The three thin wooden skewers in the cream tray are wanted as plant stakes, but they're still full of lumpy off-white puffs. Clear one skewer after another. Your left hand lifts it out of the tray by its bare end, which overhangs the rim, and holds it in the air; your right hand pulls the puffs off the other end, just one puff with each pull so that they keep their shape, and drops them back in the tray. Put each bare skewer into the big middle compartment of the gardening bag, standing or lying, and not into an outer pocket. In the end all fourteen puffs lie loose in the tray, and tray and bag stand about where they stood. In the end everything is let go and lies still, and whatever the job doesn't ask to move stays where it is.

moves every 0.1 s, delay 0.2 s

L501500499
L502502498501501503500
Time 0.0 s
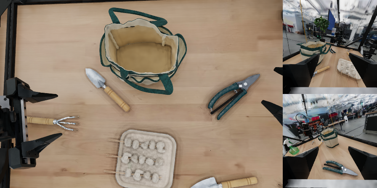C582 R557642270411515543546525585080 L448635255598502521521484404080

L505504496503503506500
L507505494504504508500
L510509491504505510500
L512511490505506512500
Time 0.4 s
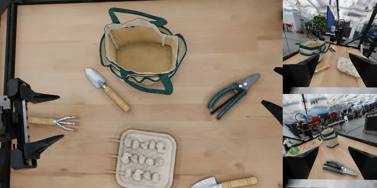C582 R557642270411515543546525585080 L449636253598508518518488402080

L514513490505507513500
L516516487505508515500
L518519487504508516500
L519521487504508516500
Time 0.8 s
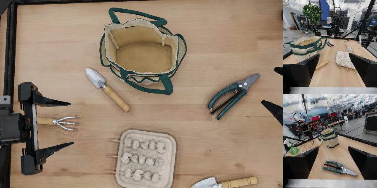C582 R557642270411515543546525585080 L454641249597522511512496401080

L518526487503509516500
L517528487502509516500
L516529489502508515500
L515528489501507514500
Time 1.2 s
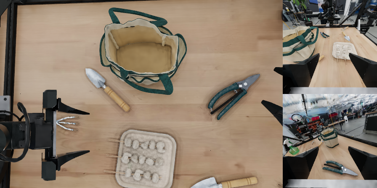C582 R557642270411515543546525585080 L460651244590544501501502400080

L513528491500506513500
L511526493500506511500
L508523494500505509500
L505517496500504507500
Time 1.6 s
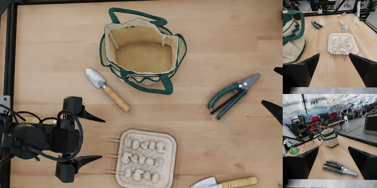C582 R557642270411515543546525585080 L465662240579561493491501400080

L502510498500502504500
L501504499
hold
hold
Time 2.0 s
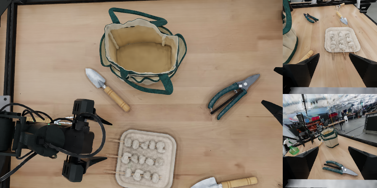C582 R557642270411515543546525585080 L467667239574567489486500401080

hold
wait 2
L501504500500500501460
L502508500499500501460
L503508500499500500460
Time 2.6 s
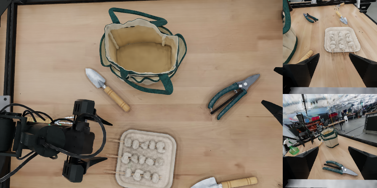C582 R557642270411515543546525585080 L467668239573567489486500401074

L502508500500500500478
L502508500500501500490
L502507500
L501506500
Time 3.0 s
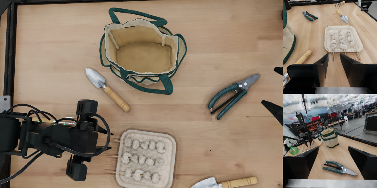C582 R557642270411515543546525585080 L468671239573567489486499401029

L500506500
L500505500
L501505500
L501505500
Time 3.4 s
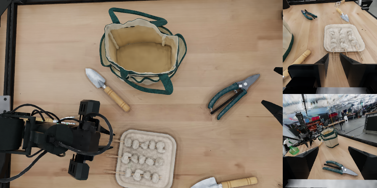C582 R557642270411515543546525585080 L469673239573567489485499401028

L501505500
L500506500
L501505500
L501505500
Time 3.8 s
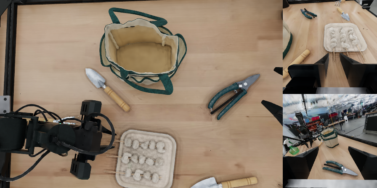C582 R557642270411515543546525585080 L470675239573567489485499401028

L501505500
L500505500
L500506500
L500504500
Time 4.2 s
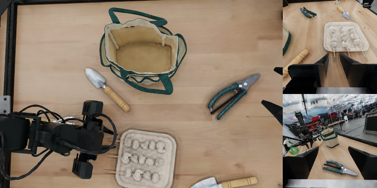C582 R557642270411515543545525585080 L470676239573567489485499401028

L499502500
hold
hold
hold
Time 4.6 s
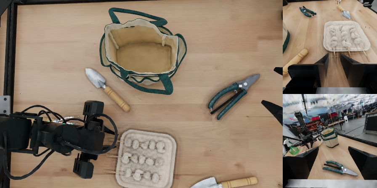C582 R557642270411515543545525585080 L470677239573567489485499401028

L499501500500500501473
L499501499500500501473
L500501499500500500485
hold
hold
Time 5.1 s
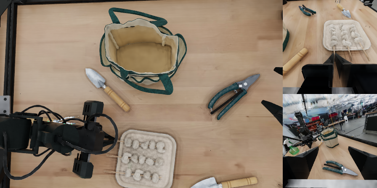C582 R557642270411515543545525585080 L470678239573568489485499401002

hold
L499495500
L499488500
L499477500
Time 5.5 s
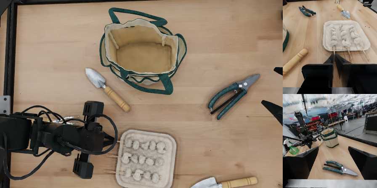C582 R557642270411515543545525585080 L470677239573568488485499401002

L500468500
L494470498500499506500
L486475497501497512500
L483478497501496515500
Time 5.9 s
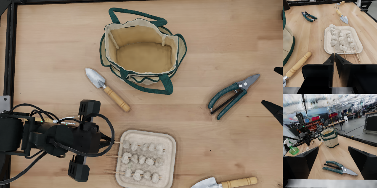C582 R557642270411515543545525585080 L469667238571569488485499401002

L483478498502496515500
L483477498502496514500
L483477497501496514500
L483478497501496515500
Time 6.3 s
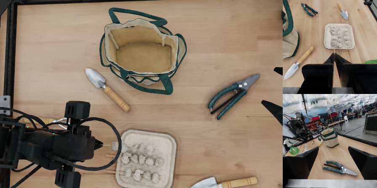C582 R557642270411515543545525585080 L462658237555583494491499400002

L483478497501496515500
L483478497501496515500
L483478497501496515500
L490486498501497509500
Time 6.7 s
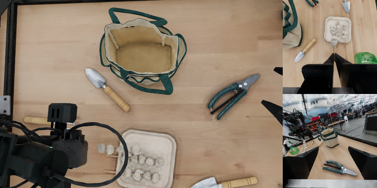C582 R557642270411515543545525585080 L456650236540592497496499400002

L497495500501499503500
hold
hold
hold
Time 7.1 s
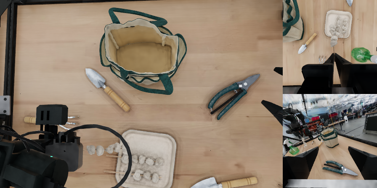C582 R557642270411515543545525585080 L453645235530595499499500400002

R500499500
R498497499500499499500
R495494497501498499500
R493492496501497498500
R490490495501496498500
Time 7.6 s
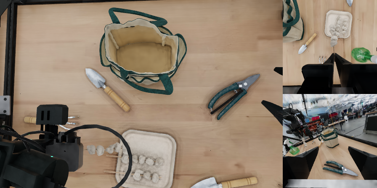C582 R556641270411516542545525586080 L453645235530595499499500400002

R487487494501496497500
R482486492502495497500
R478485491502494496500
R474486491502494496500
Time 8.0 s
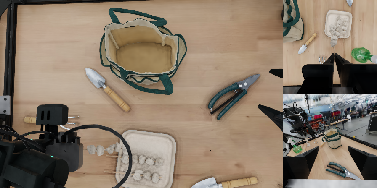C582 R552636267409518537541522589080 L453645235530595499499500400002

R470487490502494496500
R465490488503493496500
R461492487503493496500
R458497485503492495500
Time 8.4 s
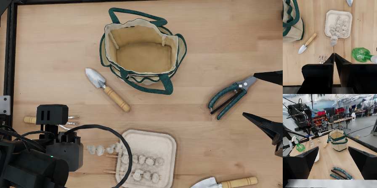C582 R541631264407522531535517592080 L453645235530595499499500400002

R455501484503492495500
R453506482503492495500
R452511481503492496500
R452517479503492496500
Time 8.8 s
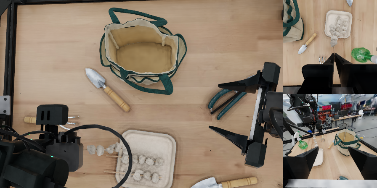C582 R524631258407528521525511596080 L453645235530595499499500400002

R454522478503492496500
R456525478503493496500
R459529478502493496500
R463532479502493497500
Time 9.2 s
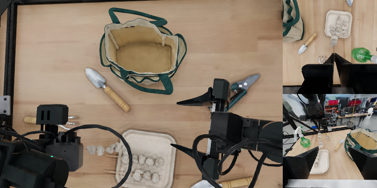C582 R505639249406533512515506599080 L453645235530595499499500400002

R468534480502494497500
R473533480502495497500
R477530482502495497500
R482528485502496498500
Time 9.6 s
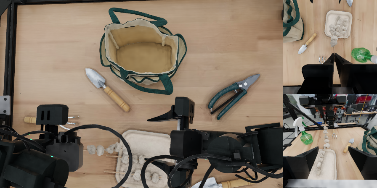C582 R491651241407537505506502600080 L453645235530595499499500400002

R486523488502496498500
R490518492
R495510494
R498505498
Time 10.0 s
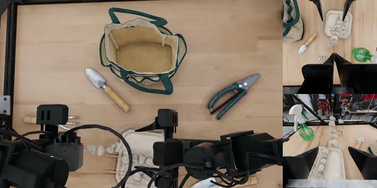C582 R485662235408540501501500600080 L453645235530595499499500400002

hold
hold
hold
hold
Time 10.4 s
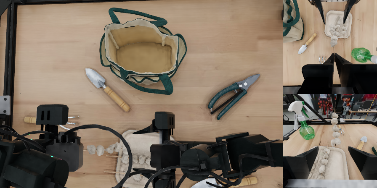C582 R484663234408540500500499600080 L453645235530595499499500400002

R498503501500499500461
R496504502500499500461
R495504504500500500473
R495504502500500499492
R495504502
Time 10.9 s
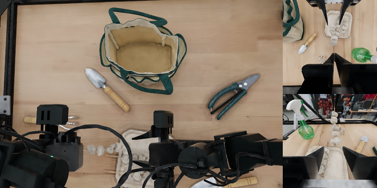C582 R483665235408540500500499600046 L453645235530595499499500400002

R496502501
R494498501
R490494503
R490493502
